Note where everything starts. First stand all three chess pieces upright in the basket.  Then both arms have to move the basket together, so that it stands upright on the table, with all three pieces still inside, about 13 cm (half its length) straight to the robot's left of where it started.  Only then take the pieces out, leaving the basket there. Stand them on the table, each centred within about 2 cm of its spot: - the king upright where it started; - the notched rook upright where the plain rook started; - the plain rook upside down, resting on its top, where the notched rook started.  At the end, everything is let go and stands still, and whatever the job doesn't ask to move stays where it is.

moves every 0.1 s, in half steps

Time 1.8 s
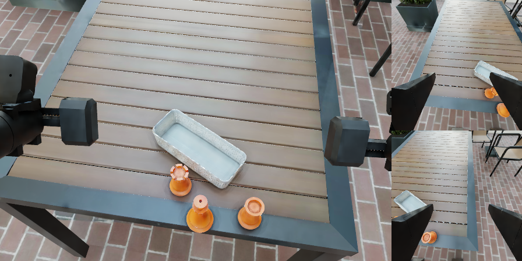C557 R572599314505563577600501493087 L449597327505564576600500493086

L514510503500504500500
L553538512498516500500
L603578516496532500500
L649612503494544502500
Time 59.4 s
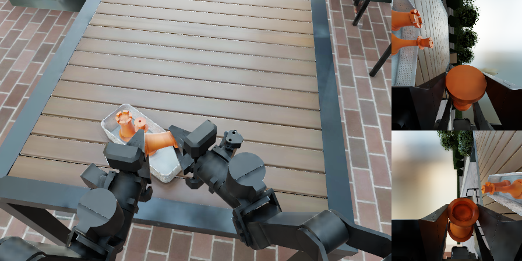C557 R491631335431499572499600501041 L478632334522502598501400501050

R500500500500500498529
R500500500500500500521
hold
hold
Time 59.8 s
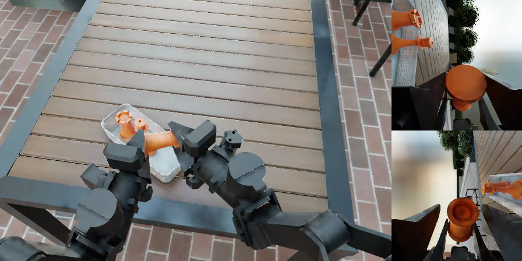C557 R491631335431499572500600501065 L478632334522502598501400501050

hold
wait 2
R506502498 L492500499
R512500495 L486500497
R514502493 L484500495
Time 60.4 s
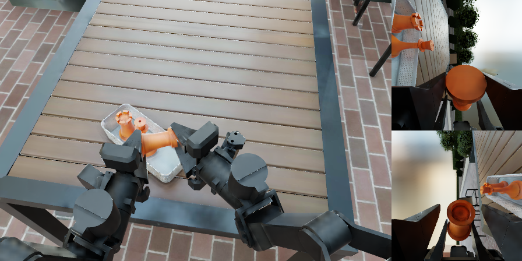C557 R492632334431499573500600501065 L476632333521502598501400502050

R512498493 L488498495
R512498495 L488500495
R510498495 L490500497
R508500497 L490500497
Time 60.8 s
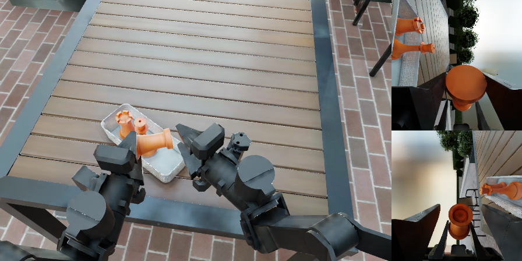C557 R495632334432499573500600501065 L474632333522502598501400502050

R508500495 L496500498
R508500495
R508500495
R508498497
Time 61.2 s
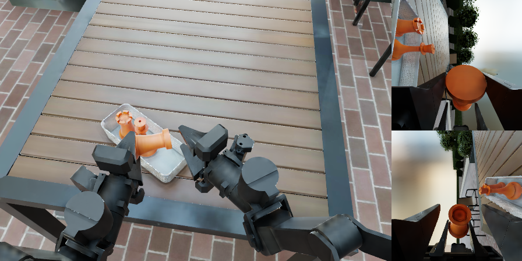C557 R496632333431499573500600501065 L474632332522502598501400501050

R510500495
R506498498
R506500498
R506500498
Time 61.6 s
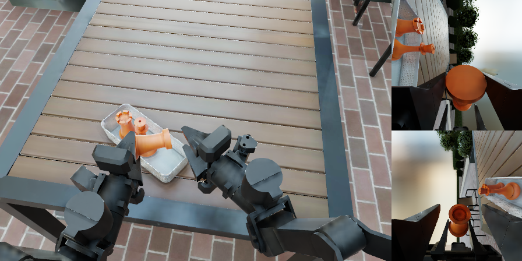C557 R498632332431499573500600501065 L474632332522502598501400501050

R508500495
R510498495
R506498496
hold
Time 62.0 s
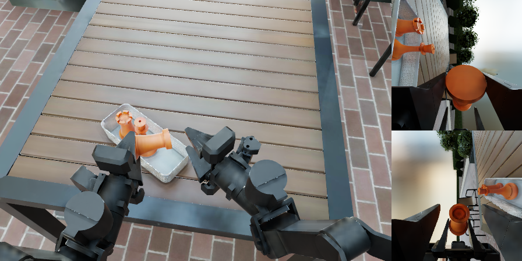C557 R499632332431499573500600501065 L474632332522502598501400501050

hold
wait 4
R521498514500506500500
R579498544500520500500
R652500575500538500500
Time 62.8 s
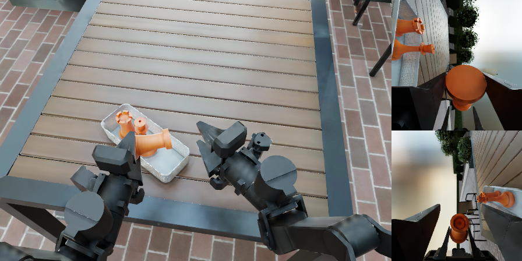C557 R509631337438499579500600501065 L474632332522502598501400501050

R705502583500550500500
R720500568500552500500
R696500544500546500500
R630500520500530500500
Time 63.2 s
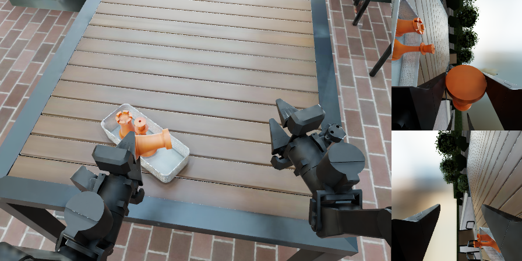C557 R549631350467499594500600501065 L474632332522502598501400501050

R555500506500512500500
R510502501
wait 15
L500502500
L502504502499500508490
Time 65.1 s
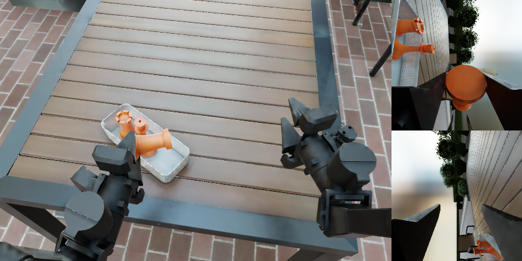C557 R553631350470499595500600501065 L474632332522502598501400502050

L508506503499502516490
L514508505500506524490
L519510507500508532490
L525514506499510538490
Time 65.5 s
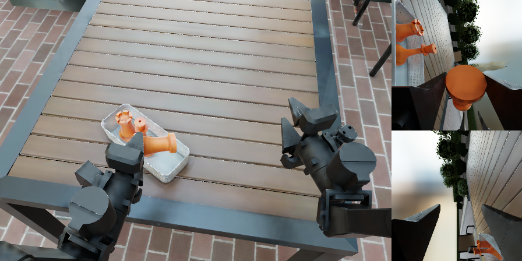C557 R553631350470499595500600501065 L477634333525507597520402502050

L525516506499510544490
L528514504502512548490
L528516504502514552490
L530516504502516554490
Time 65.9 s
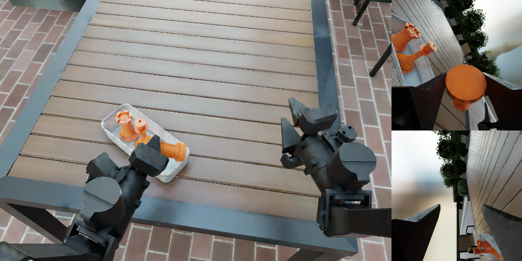C557 R553631350470499595500600501065 L482638334530516594551414498050

L532518502502520556490
L532518500504522558490
L532516500504522558490
L532516498506524556490
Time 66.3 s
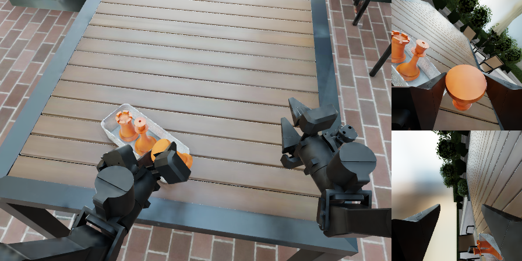C557 R553631350470499595500600501065 L489642334536527589579441486050

L530514496506526554490
L528514494508526552490
L526512494508526548490
L523510492507524546490
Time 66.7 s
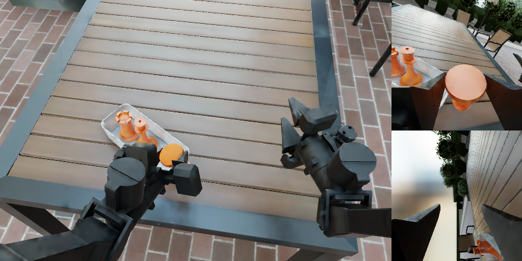C557 R553631350470499595500600501065 L494645332542537583590472467050

L521508492507524542490
L519508491507522536490
L516506493506518530490
L512504493506516524490
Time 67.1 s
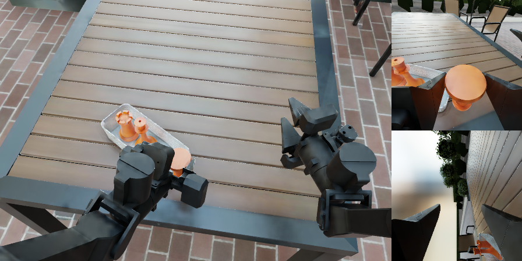C557 R553631350470499595500600501065 L498646331544543579588495453050

L510502495505512516490
L506500498503508510490
hold
hold
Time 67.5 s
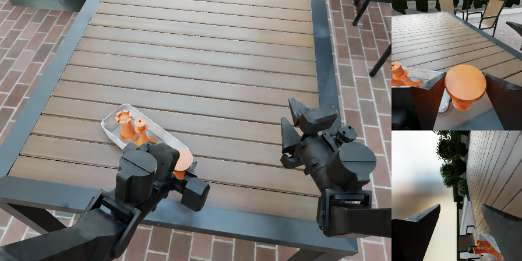C557 R553631350470499595500600501065 L499647330545545577586501449050

hold
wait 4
L500510500
L500516500
L500526500
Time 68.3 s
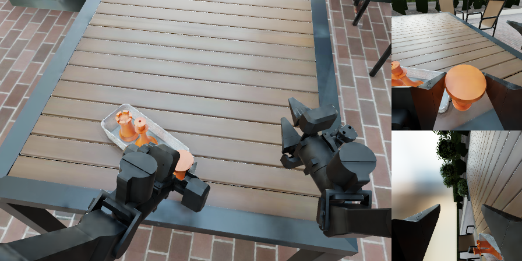C557 R553631350470499595500600501065 L499648330545544577586501449050

L500530498
L498532500
L498532500
L498534498
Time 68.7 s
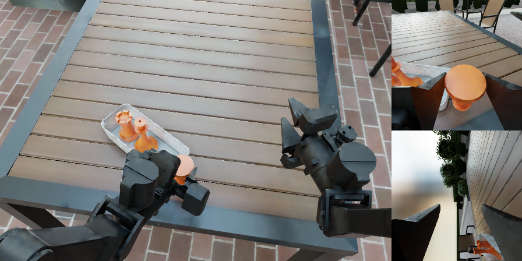C557 R553631350470499595500600501065 L499654330545544577586501449050

L500534498
L500532500
L500530500
L498520498
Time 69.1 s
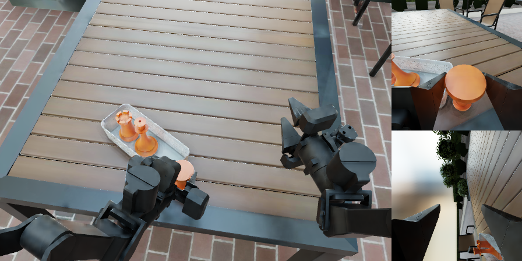C557 R553631350470499595500600501065 L499660330545544577586501449050

L498518500502500500490
L500522500
L500520498
L500514498
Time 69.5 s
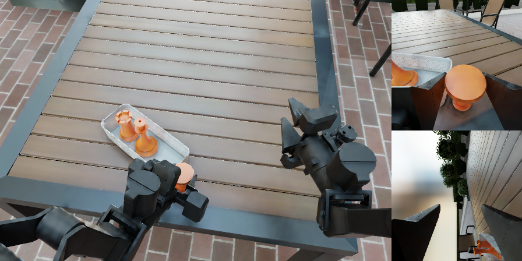C557 R553631350470499595500600501065 L499663330546543578586501449050

L498512500
L500512498
L500508498498500500523
L498504500498500500523
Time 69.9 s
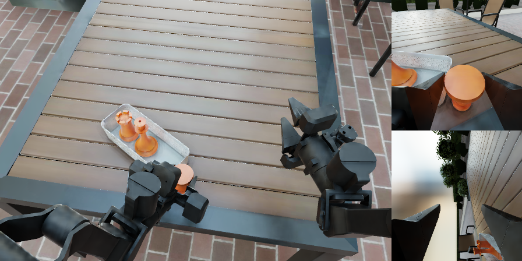C557 R553631350470499595500600501065 L499664330546544578586501449065

L498504500500500500517
hold
hold
hold
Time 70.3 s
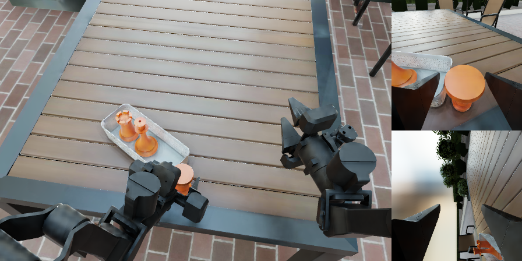C557 R553631350470499595500600501065 L499664330546543578586501449072

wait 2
L498492498
L498486496
L498478494
L496474494
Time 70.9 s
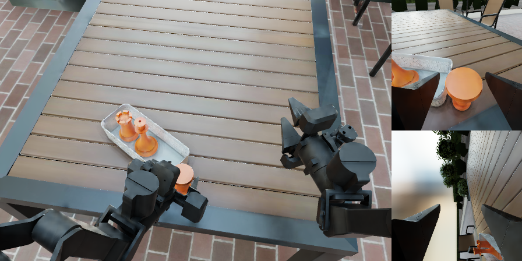C557 R553631350470499595500600501065 L498661330546543578586501449072

L495472492
L495472492
L496470494
L498470494
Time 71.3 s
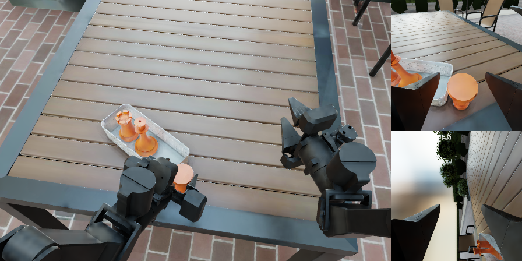C557 R553631350470499595500600501065 L498656328546544577586501449072

L496472494
L498472494
L498474496
L498478496
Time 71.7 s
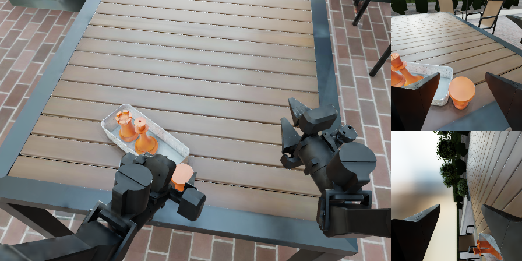C557 R553631350470499595500600501065 L497651327546544577586501449072

L498486498
L500494500
hold
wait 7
L498500504498498500500
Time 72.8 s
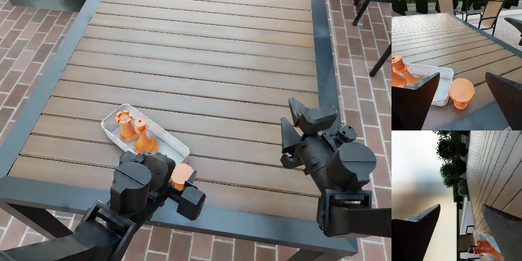C557 R553631350470499595500600501065 L497649327546544578586501449072

L493500519494496502500
L483500539490490505500
L472498556488486507500
L463496565485484509500
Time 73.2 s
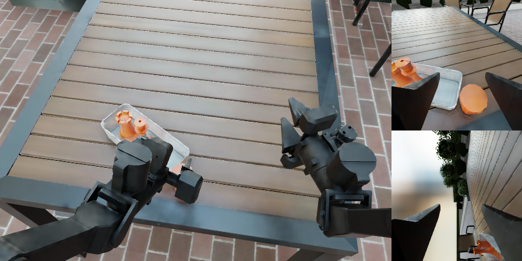C557 R553631350470499595500600501065 L493649336539550577589501455072

L455492572481482509500
L445490570481480509500
L441488565480480507500
L438488557479482508500
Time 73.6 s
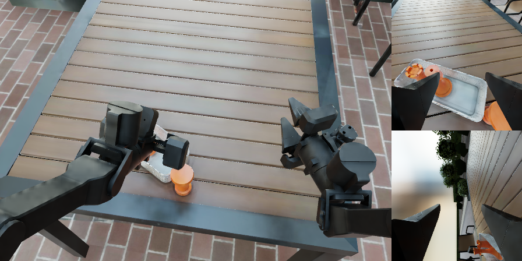C557 R553631350470499595500600501065 L482647349525562574594501467072

L439486547480484505500
L447486536484486505500
L458488525488488503500
L475494514492492503500
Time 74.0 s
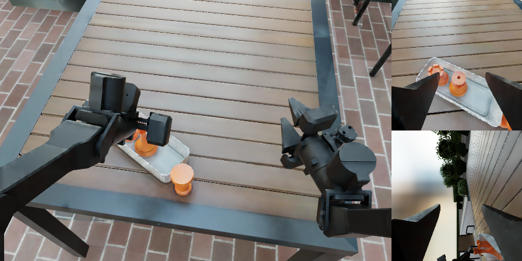C557 R553631350470499595500600501065 L472644356516570569597501476072

L488500505
hold
hold
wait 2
L502508502500502500494
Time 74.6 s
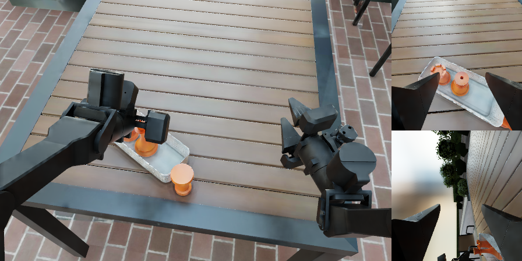C557 R553631350470499595500600501065 L471644356515571569597501477070

L500516506500500500494
L503524508500500500484
L501528508500500500489
L503530508498500500495
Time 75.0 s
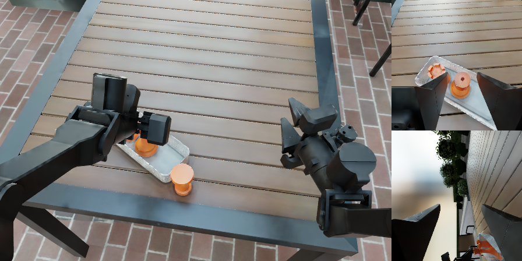C557 R553631350470499595500600501065 L472649358515571569597501477050

L502520506500500500507
L502518506
L503518508
L500520506
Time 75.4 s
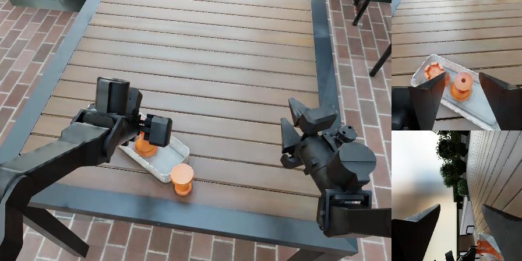C557 R553631350470499595500600501065 L472652359515571569597501477052

L502516506
L500510502498500500461
L500504500498500500461
L500500500500500500474
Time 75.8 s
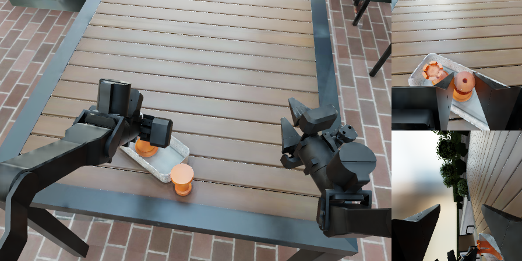C557 R553631350470499595500600501065 L472654360515571568597501477024

L502500500502500500489
L500500500500500500489
L500500498500500500489
L500488500
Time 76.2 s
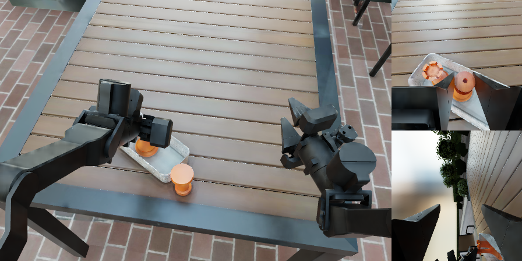C557 R553631350470499595500600501065 L472654360515571568597501477024

L500478500
L500470500
L500468500
L500468500
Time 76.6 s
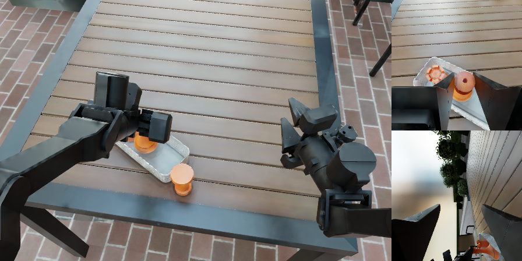C557 R553631350470499595500600501065 L472649360515571568597501477024

L500468500
L500468500
L500478500
L500478498
